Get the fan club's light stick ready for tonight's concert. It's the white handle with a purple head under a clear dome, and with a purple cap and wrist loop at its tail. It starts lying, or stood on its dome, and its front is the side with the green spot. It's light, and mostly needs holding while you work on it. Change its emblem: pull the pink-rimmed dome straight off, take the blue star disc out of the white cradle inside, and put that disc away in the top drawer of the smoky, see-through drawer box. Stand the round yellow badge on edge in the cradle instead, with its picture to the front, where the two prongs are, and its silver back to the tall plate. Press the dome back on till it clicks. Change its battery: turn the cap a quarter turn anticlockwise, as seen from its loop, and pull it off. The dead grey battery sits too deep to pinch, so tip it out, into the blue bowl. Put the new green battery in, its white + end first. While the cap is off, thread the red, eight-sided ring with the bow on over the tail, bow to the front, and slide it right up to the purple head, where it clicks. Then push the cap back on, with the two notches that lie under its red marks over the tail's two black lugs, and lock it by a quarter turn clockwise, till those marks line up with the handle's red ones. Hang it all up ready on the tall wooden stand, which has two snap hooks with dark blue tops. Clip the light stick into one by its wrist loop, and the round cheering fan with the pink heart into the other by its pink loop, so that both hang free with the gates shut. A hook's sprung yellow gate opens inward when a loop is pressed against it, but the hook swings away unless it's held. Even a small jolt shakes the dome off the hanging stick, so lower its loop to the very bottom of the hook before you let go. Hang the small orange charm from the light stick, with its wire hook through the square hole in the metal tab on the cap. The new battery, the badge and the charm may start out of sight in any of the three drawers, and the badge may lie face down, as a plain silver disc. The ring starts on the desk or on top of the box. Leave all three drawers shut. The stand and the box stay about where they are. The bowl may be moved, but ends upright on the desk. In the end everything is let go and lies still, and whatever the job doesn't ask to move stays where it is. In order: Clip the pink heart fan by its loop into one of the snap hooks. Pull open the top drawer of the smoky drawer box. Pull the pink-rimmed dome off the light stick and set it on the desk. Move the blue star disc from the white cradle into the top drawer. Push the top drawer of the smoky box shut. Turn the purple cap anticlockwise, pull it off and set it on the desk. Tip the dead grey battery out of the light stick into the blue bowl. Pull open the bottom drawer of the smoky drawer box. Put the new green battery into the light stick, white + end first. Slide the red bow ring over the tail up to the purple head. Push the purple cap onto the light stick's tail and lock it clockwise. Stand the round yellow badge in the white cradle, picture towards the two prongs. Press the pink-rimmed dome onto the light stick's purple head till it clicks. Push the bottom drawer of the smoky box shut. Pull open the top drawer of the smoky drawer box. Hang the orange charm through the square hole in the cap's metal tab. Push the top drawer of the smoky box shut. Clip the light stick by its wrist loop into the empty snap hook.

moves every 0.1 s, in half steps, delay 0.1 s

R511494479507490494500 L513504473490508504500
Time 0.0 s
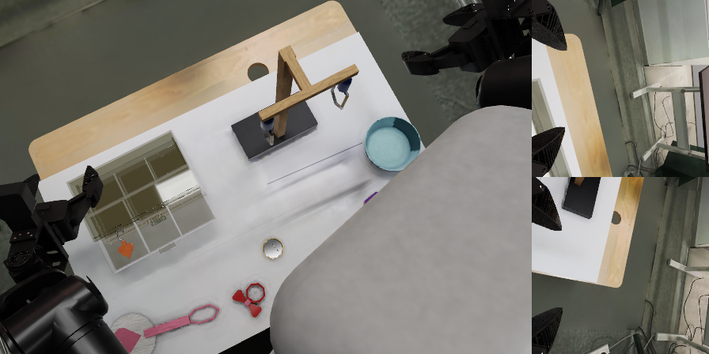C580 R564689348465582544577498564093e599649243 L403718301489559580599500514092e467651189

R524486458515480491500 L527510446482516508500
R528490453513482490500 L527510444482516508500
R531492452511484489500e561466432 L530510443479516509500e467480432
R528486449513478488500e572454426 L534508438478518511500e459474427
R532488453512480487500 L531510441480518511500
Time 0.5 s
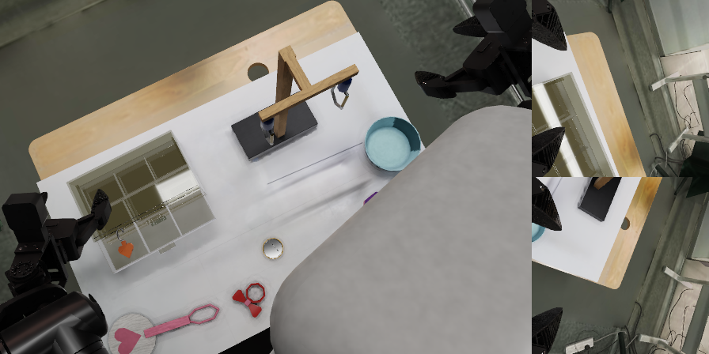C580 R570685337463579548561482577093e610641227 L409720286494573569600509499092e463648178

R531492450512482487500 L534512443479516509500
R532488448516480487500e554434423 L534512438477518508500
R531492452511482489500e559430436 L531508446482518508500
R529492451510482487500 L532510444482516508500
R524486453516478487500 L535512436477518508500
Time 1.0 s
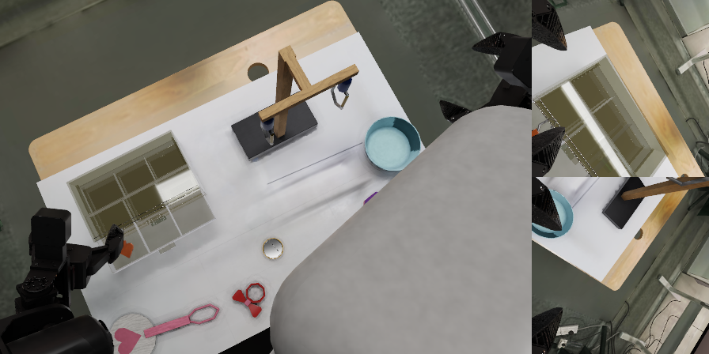C580 R575682327462576552546467582093e621628212 L415722273497582557598514484092e459643168

R520492456511482489500e543422453 L532510444480516507500e477476467
R519494458509484489500e550418469 L531508446480518507500
R505486457514476486500 L534510438476520510500
R505492461511480489500 L533510446482516508500
R501490466507482494500 L537512448480518507500
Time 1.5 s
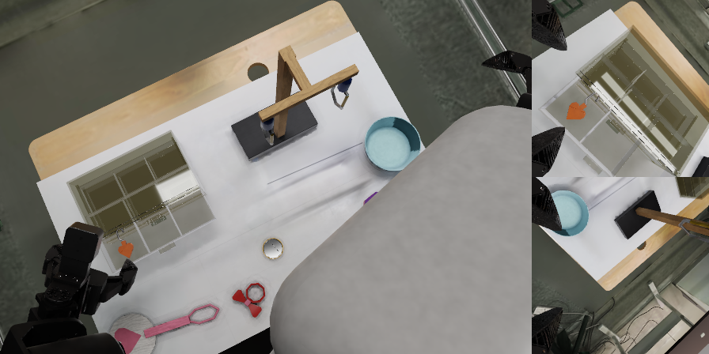C580 R577678317458573554527453584093e629611203 L423725258498591541593517467092e453637160

R493484465506480496500e536436497 L537514437475520509500
R496490472503486497500e536444506 L531508457482516508500
R481490473488484508500 L534512455480518507500
R465482470478484521500 L536514445474522511500
R454474481477482523500 L544516440475530507500
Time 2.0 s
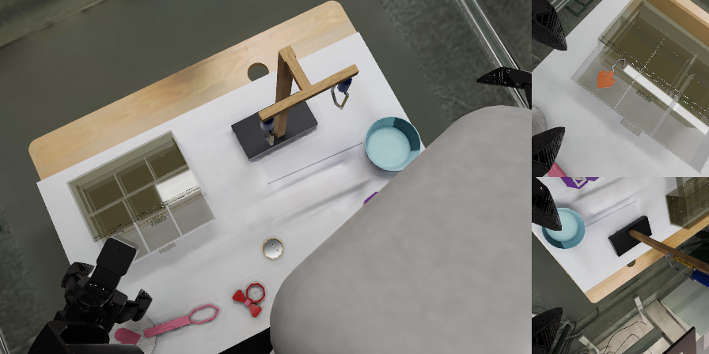C580 R571674309446572542516460590093e635603204 L429728244493598521585517450092e447632158

R446474484477482523500 L549518444481534503500
R464482498488490514500 L529512462490522502500
R461486501488492513500 L531514467492522499500
R442482493482486518500 L530516465492528499500
R447482498487488516500 L528516464492524499500
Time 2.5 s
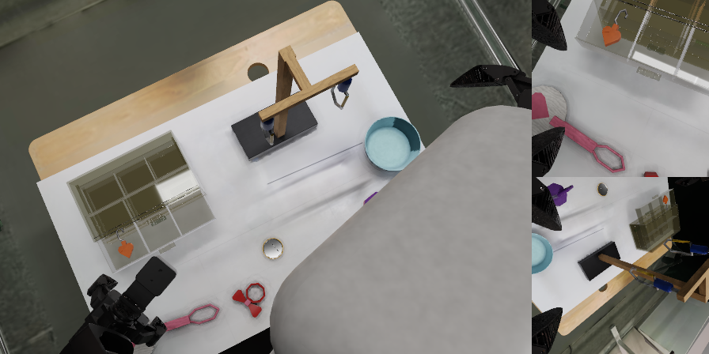C580 R558670305430568522510479597093e639608213 L437731235496599513570512430092e440627156

R448484500488490514500 L526516468492524499500
R436480493482486518500 L529518471492530499500
R445482497487488516500 L523516475492524499500
R454486501488490514500 L521514481492522499500
R456486497486490514500 L519512486494522500500
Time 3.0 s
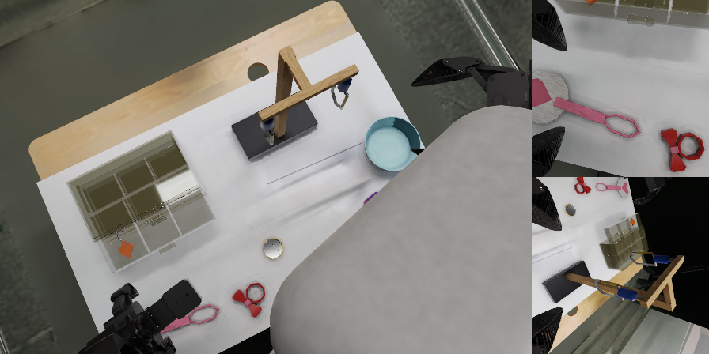C580 R546666304419559506503493600093e641615226 L443735229499600507554506416092e436624156

R460486498491490511500 L517512485496520500500
R466490499492492510500 L513510488496516500500
R477494499493496506500 L510508491496510500500
R488496502e491514505 L511508494496512500500
Re494508500 L512508492496514498500
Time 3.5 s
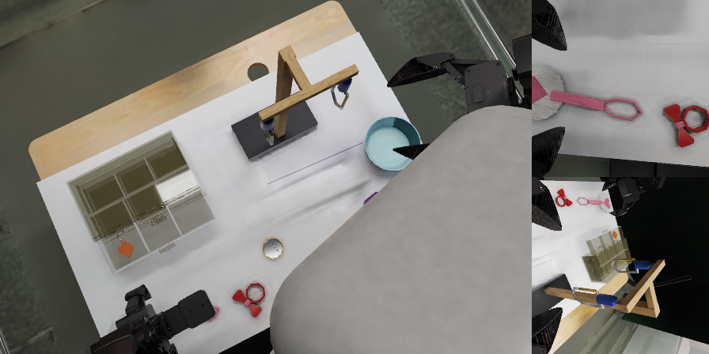C580 R539664303416554498497500600093e640620233 L447737226499600503542503409092e434623158

L510508491498512499500
L508506492497510501500
L509506493497508501500
L509506495498508499500
L507506494498508499500
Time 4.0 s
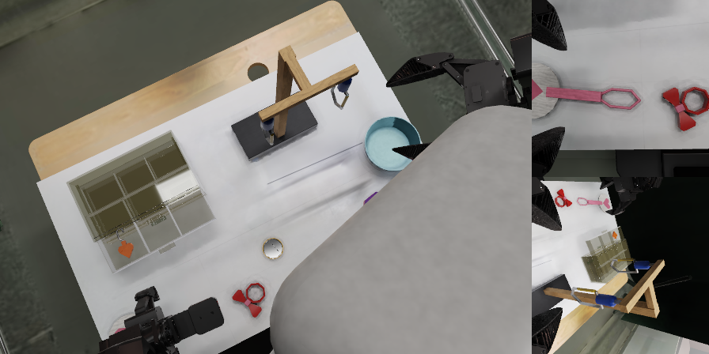C580 R538664303416554498498500600093e639620233 L449739224500600501534501406092e433623159

L505506493498508499500
L504504495498506499500
hold
hold
hold
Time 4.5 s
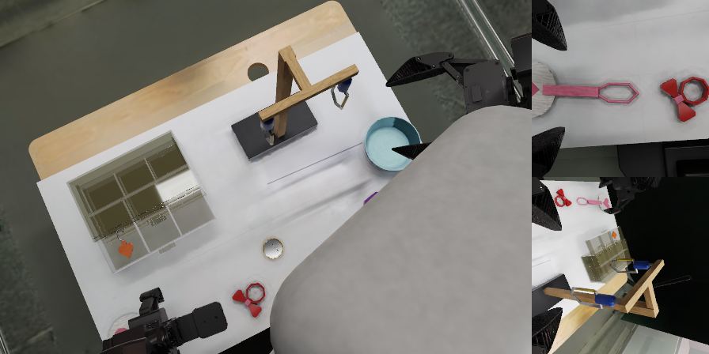C580 R538664303415553498498500600093e639620233 L450740223500600500530500405092e433624160

hold
L503514499500502500460
L505530498500502500460
L505522498500500500460
L504518500500500500470
L502522501500500500484
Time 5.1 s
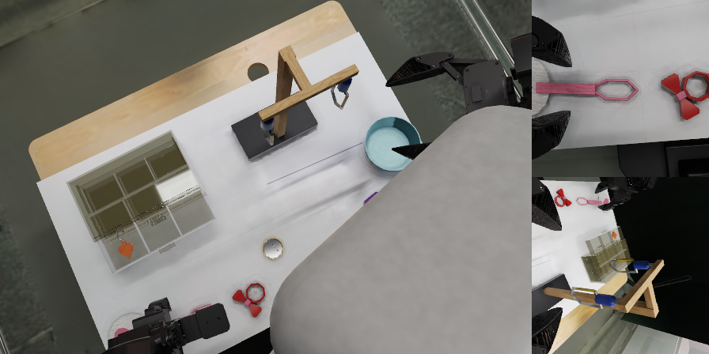C580 R538664303415553498498500600093e639620233 L450744223500600500529500404048e434626160

L504524500500500500492
L504514502
L504510502
L501512503
L501514503
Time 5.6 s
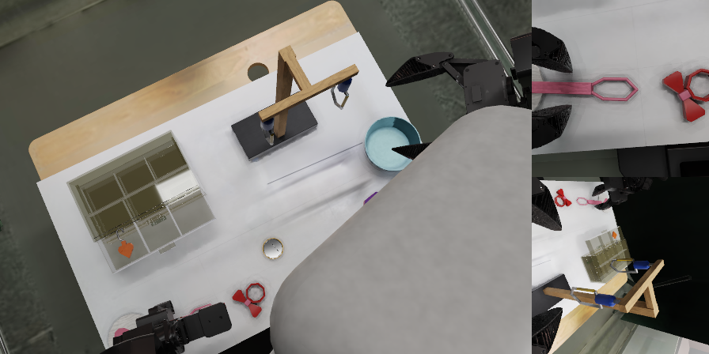C580 R538664303415553498498500600093e639620233 L451748223500600499529499404041e436628161

L501514503
L504516502
L504510502
L504504502500500500460
L501500503500500500460
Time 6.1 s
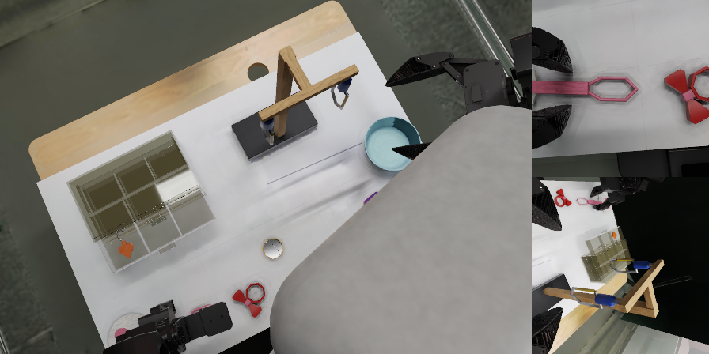C580 R538664303415553498498500600093e639620233 L451751223500600500529500404031e437629162

L502500501500500500470
L502500501500500500485
L502500501500500500485
L500500500501498498485
hold
hold
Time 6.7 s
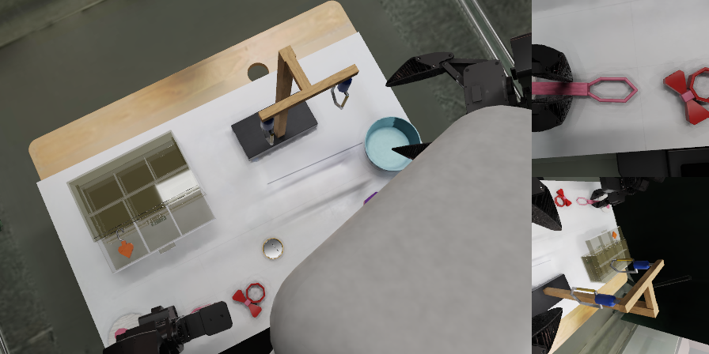C580 R538664303415553498498500600093e639620232 L451751223500600499529499404016e437629162

hold
hold
R475504487507506503460 L502470501
R447508476517510505460 L502442501
R432510459517512505460 L502428505
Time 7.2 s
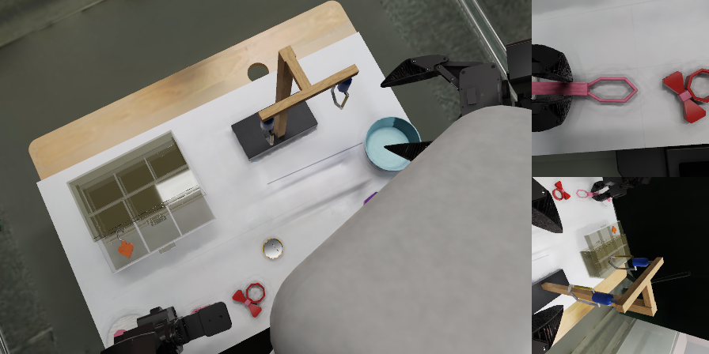C580 R533664303415552506502493600069e638621229 L451745223501600500530499405016e435627161

R457506469509508504467 L501452503
R455504466509506504481 L512470513509496495490
R444510473518512503489 L521474522515488491490
R434506460517512505500 L522472526517486490490
R442504463515516511500e470500447 L527472535521484487490
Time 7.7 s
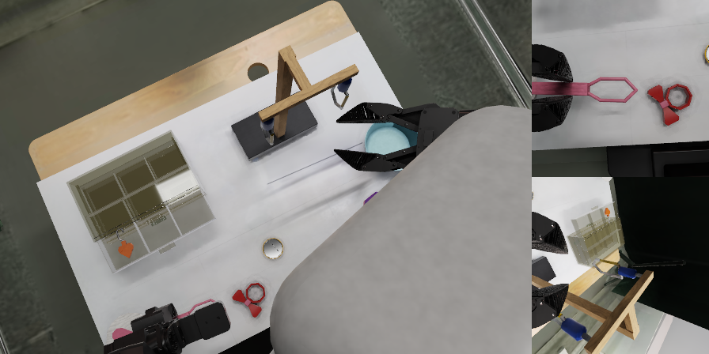C580 R518666296415546525515475596037e633621218 L455735228507599511537508408016e434621156

R445498466517516518500e466498441 L534470544524482484490
R461504473506516526500 L537466548527480483490
R475504481500516532500 L537466546527478481490
R489508491500516532500 L536468545527478481490
R489506491499514534500 L536468545527478483490
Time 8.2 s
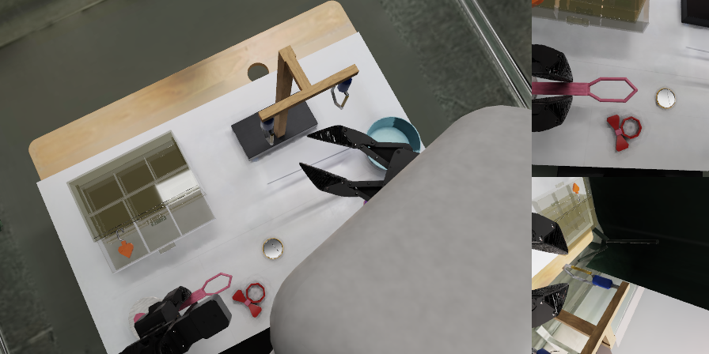C580 R510663292411523539534475591037e627622210 L464728239517592534554520418016e439619149

R493504497499514534500 L536468545527478483490
R493500501500516532500 L537468546527478481490
R493500501500516532500e480532518 L534470544527478483490
R491498501501514535500e480538528 L534472542527478483490
R492500499502512533500 L536472543525478480490
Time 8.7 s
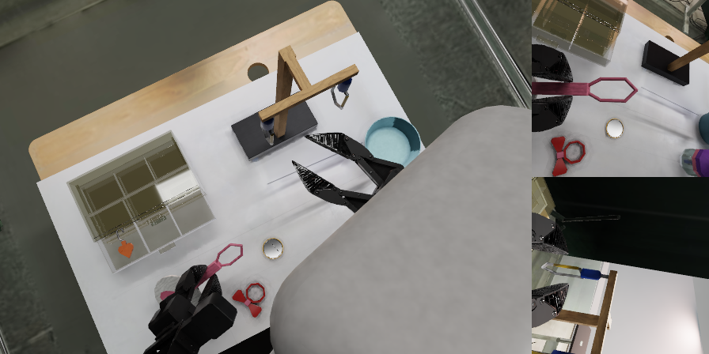C580 R509661292415493552552487584037e619628211 L473719252522577560572529437017e449619144

R493500501502514533500 L535472540525480482490
R482496512501512529500e458546533 L534472542527480483490
R469492524499510523500e464544546 L539472542525478480490
R476490516501504513500 L541474543525478480490
R488498502 L541470547527480481490
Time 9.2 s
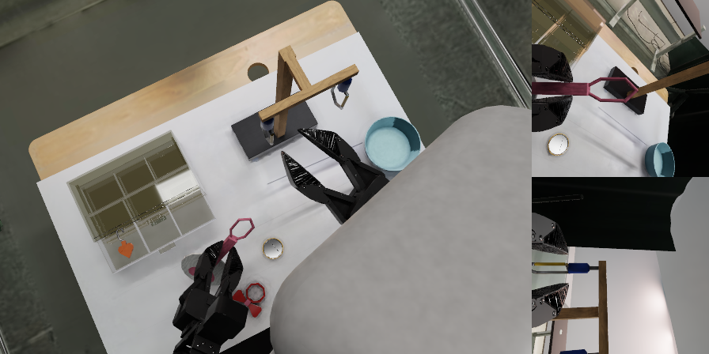C580 R505659296424475560562500579037e612638218 L483710265518553583588528462017e462624143

L539472546527480481490
Re517502527 L538472548525478480490
Re522502531 L540472549525478480490
R497500497 L542468550527480481490
R497498497 L541470547527480481490
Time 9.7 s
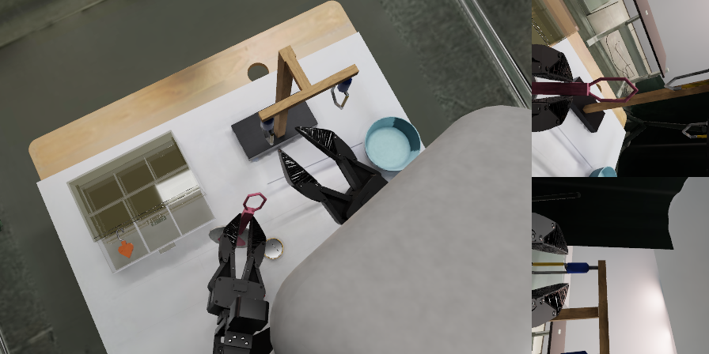C580 R505659296424474560562500579037e614639222 L492702277508529596597520486017e474632148

L540472549527480481490
Re509502515 L539474546525482482490
Re512502518 L535478540521486485490e515534547
L528482531517488490490e500530543
L522490520509496495490
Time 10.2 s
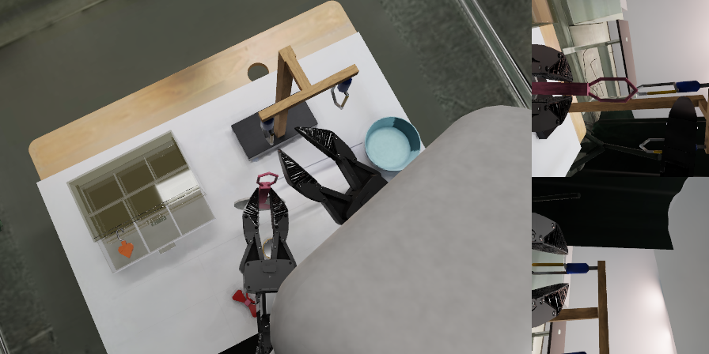C580 R505659296424474560562500579037e615639224 L498696285496510599600509504017e482639157

L519490517507496494490
L515488517509494493490
L517488518509496493490e487520531
Re505502513 L513492516508496497490e475518529
Re507502514 L515490515507500499490
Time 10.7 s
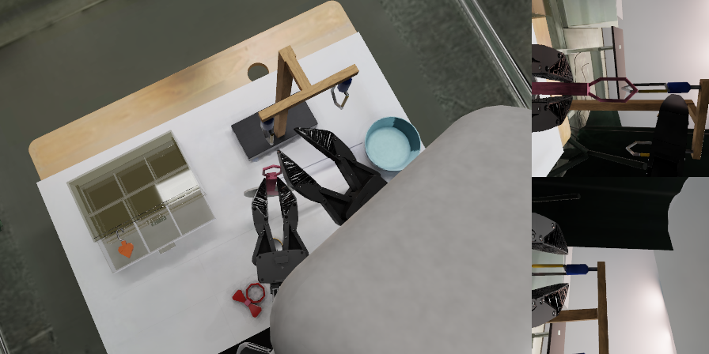C580 R505659296424475560562500578037e615639224 L501694289491504599600503509017e482643163

L517492511506500496490
L511492509506498496490
L509492510505498498490e485510520
L509492510505498498490e480512522
L511494509
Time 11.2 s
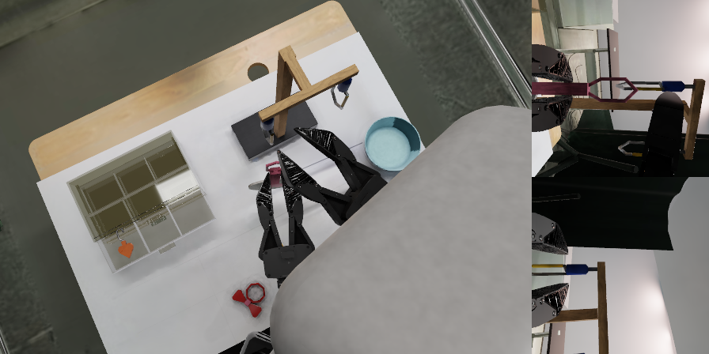C580 R505659296424474560562500579037e616639226 L502693291488500599599501512017e480645167

L511496505
L505498504
L503498503
L503496503
L503496503
L503496503
L504498502
L504498502
L504498502
L504498502
L504498502
L501496503
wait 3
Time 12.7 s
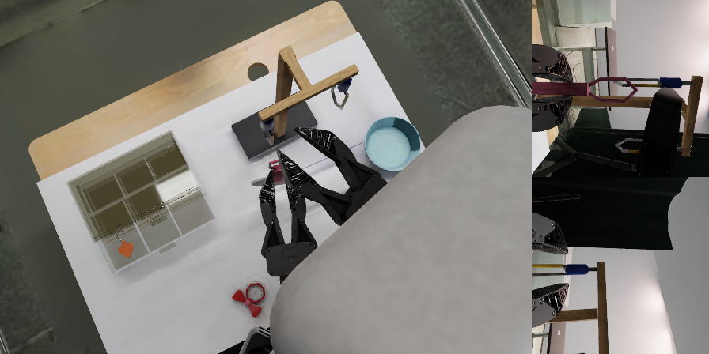C580 R505659296424474560562500579037e616639226 L503692291489500599599500511017e479646168

hold
R487494512
R476490521
R476484521
R482490517
R486492514
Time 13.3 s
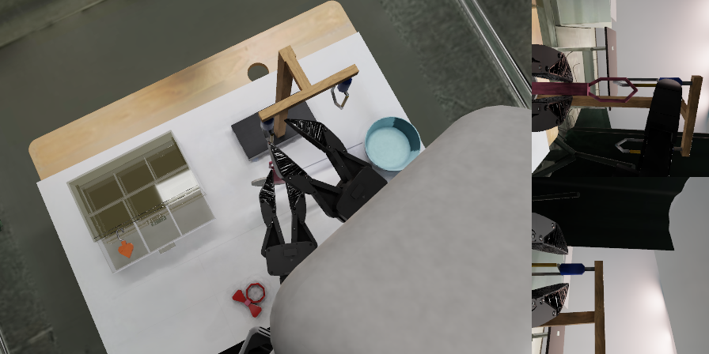C580 R501658299424475560562500579037e614640227 L503692291489500599599500511017e479646168

R489494511
R491494507
R491496507e500504515
R491494507e499504517
R491496505
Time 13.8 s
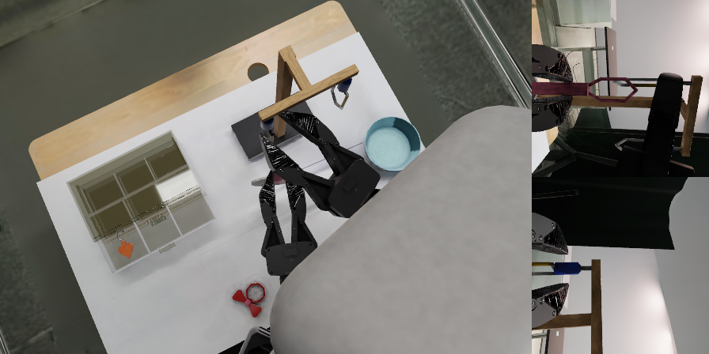C580 R498657301424475560562500579037e613641229 L503692291489500599599500511017e479646168

R491496505
R493498506
R496496505
R497498501499500502464
R498498499499500502464
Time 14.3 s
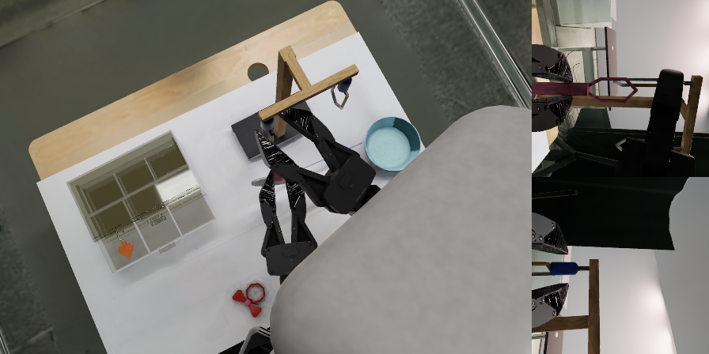C580 R497656302424474560562500579027e613642230 L503692291489500599599500511017e479646168

R500500500500500500474
R500500500500500500484
R500500500500500500484
R500500500500500500484
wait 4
L494500519
L488502539
L484498543
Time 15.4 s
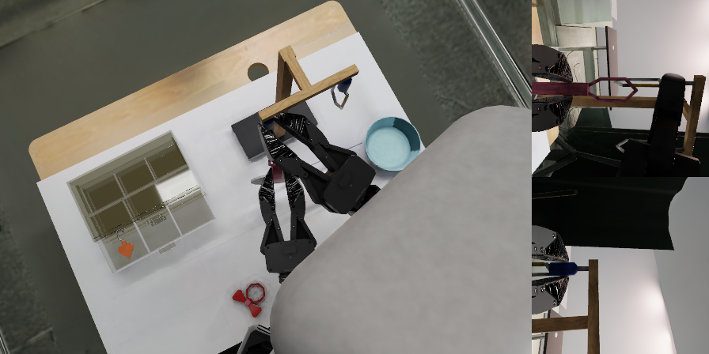C580 R497656302424474560562500579017e613642230 L502692295489500599599500511016e478646170

L485500537e479512530
L485502531e473510528
L489500526
L494500515
L497510507
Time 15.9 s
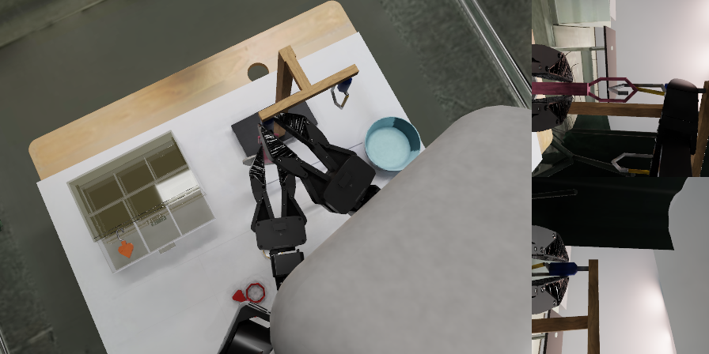C580 R497656302424474560562500579017e613642230 L499692302489499599599500511017e475649177

L498516504e487506521
L498512504e483506521
L501510503
L503512499
L502516496
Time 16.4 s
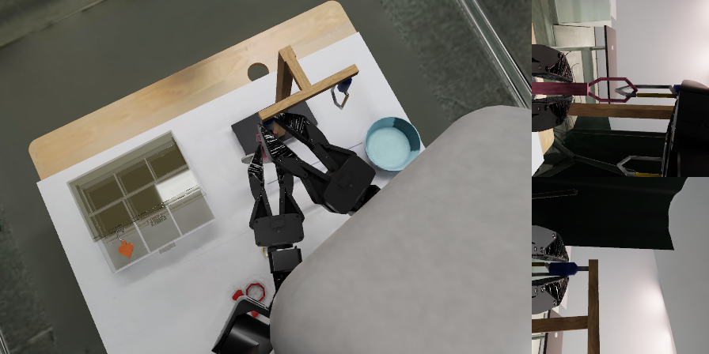C580 R497656302424474560562500579017e613642230 L498696303489500599599501511017e473650180

L503514497
L503510499e489504517
L502504501e487502512
hold
hold
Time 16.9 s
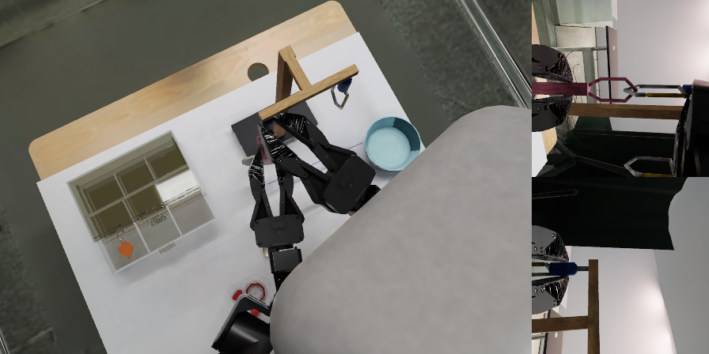C580 R497656302424474560562500579017e613642230 L499697303489500599599500511017e472650182

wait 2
R500500500500500500518 L501500498500500500509
R500500500500500500518
R500500500500500500515
R500500500500500500507
hold
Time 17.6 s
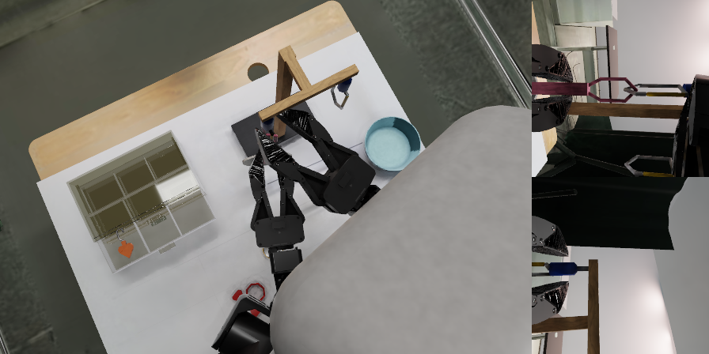C580 R497656302424474560562500579033e613642230 L499697302489500599599500511017e472650182

hold
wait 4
R519506486 L501500498498496499500
R535512473 L499502497498494499500
R532520474 L500500500498494499500
R526516478 L499502502498494499500
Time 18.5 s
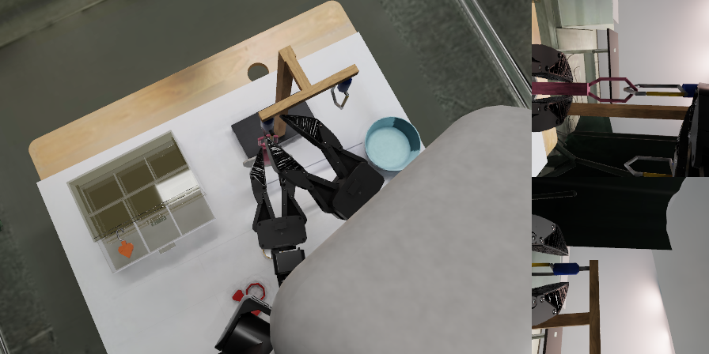C580 R501658299424474560562500579034e615640229 L499697302486500599599500514017e473650182

R524510479 L500500500e492502508
R521510481 L500502500498496499500e488502508
R517508485
R515506489 L501498503500498500500
R513506490
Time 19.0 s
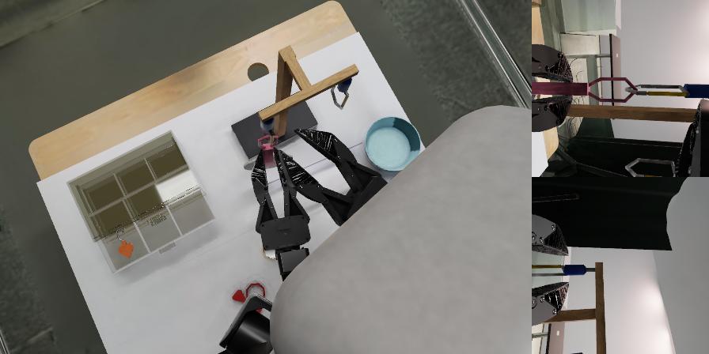C580 R506659295424474560562500579034e617638227 L499698301483502599599500517017e472650182

R509506493
R506504496 L499500502497494501500
R503504499 L499500502496490500500e497502507
L502500501498494499500e491502511
L506502502
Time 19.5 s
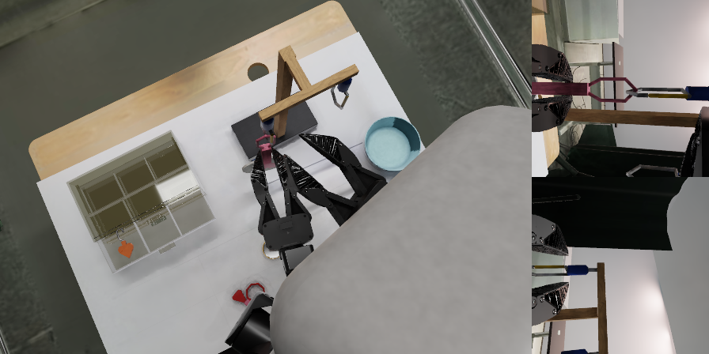C580 R507659294424474560562500579034e618638226 L499698301478503598598500522017e473650183

L499506502
L497508501
L498506504
L499508502
L499506502e489502511
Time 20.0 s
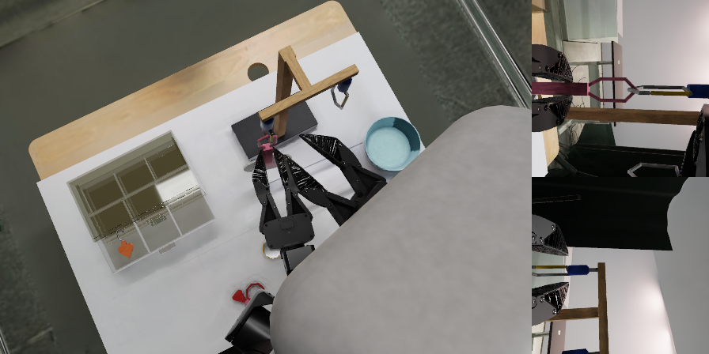C580 R507660294424474560562500579034e618638226 L499699302479503598598500521017e472651185

L500506500e488500508
L500506500
L498506499
L496506498
L496506498
L498506499
L498506499
L498506499
L498506499
L498506499
L499506497
L501506498
R527510492497500492526 L501506498498500499522
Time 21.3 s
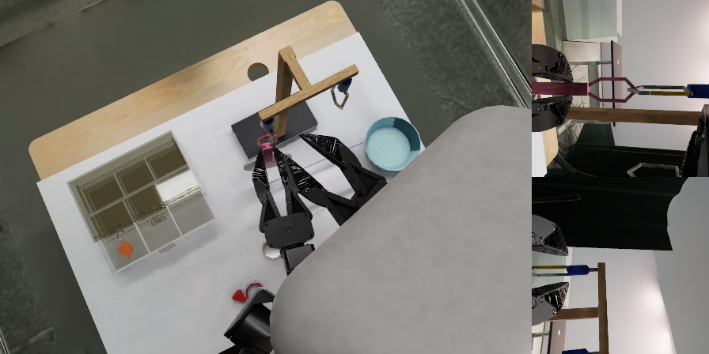C580 R507660294424474560562500579034e620636226 L499699302479502598598500521017e471651186

R554520484495500487526 L501506498498500499522
R568526476492500484520 L502496501500502500517
R541516484494500489508 L504494502502502501507
R543516485494500489500 L504494500
R557520482493502486500 L504494502
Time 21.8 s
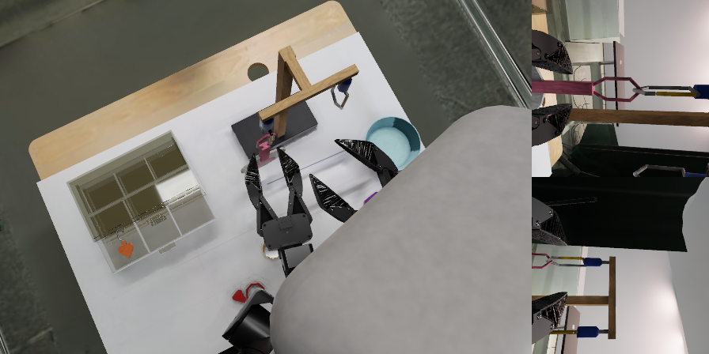C580 R521664290422487561562496579060e630627225 L498701301479504598598501521038e470651186

R567528478492502482500 L504492502e489500511
R541518484494500489500 L503490503e487500512
R541516484494500489500 L508490490
R555520482493500484500 L510490476
R568528476492500482500 L514492467
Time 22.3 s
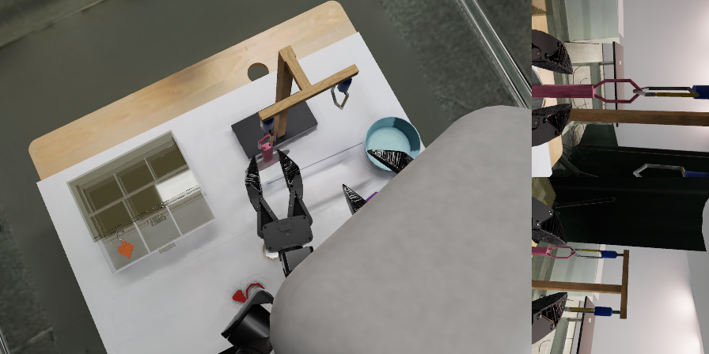C580 R535670286421500561561492579060e639617224 L499700298479504598598502521038e469651186

R544518483496500490500e519466491 L511492479
R542516483494500489500e515466489 L508492480
R557522482493502484500 L509490473
R568526476492500482500 L513494464
R541516484494500489500 L511494479
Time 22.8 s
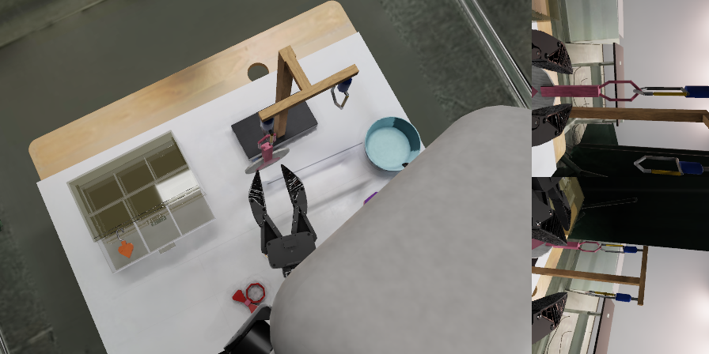C580 R547674282422511561560488579060e645607224 L500700292479504598598502521038e468650182

R543516485494500489500 L508494480501500498514
R555520482493500486500 L506492474501500498514
R568526476492500484500 L507494466501500498511
R544518483496500490500 L507494479503500499505
R538520486495502487500 L484508476495498496500
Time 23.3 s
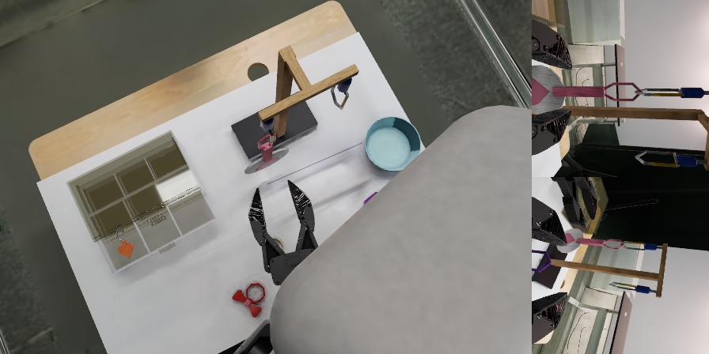C580 R560679278424523561559486579060e649597226 L500700285478505597598501522052e467648177

R547524485493502484500 L461522469488494493500
R554526479492500484500 L453526461485492494500
R548530483492500482500 L454524464485494494500
R542532487491500481500 L452526465486494492500
R537526489492500484500 L447526465485492494500
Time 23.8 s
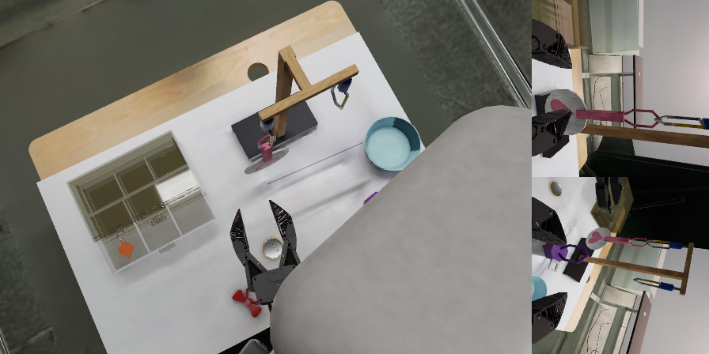C580 R571686275429538559557482580060e651591228 L488709276472521594596499528052e461645171

R528530490492494488500e506484507 L449524466485492494500
R524538490490488492500e506498518 L450524464485494494500
R524542495490484492500 L450526464487494495500
R506542500489480495500 L449526466487492495500
R491544505488478497500 L451526467485492494500
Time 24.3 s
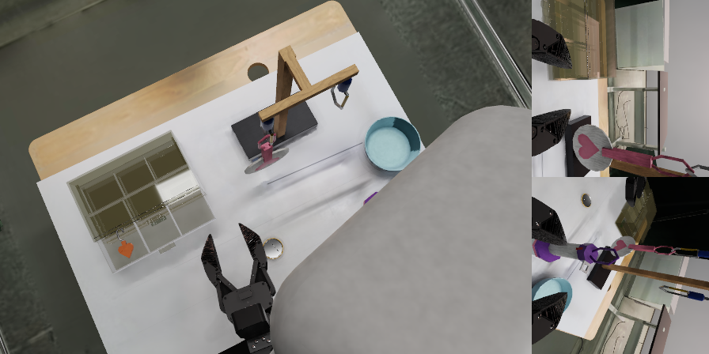C580 R575696273425548545544486589060e653591235 L474718266467536587594499535052e454640165

R486544507490478498500 L451526467485494494500
R478548511489478500500 L451526467487494495500
R469550513489478500500 L448526468485492494500e483478478
R467544517492480499500 L454522470487494495500e485480479
R478526512496488500500 L470510483493496495500
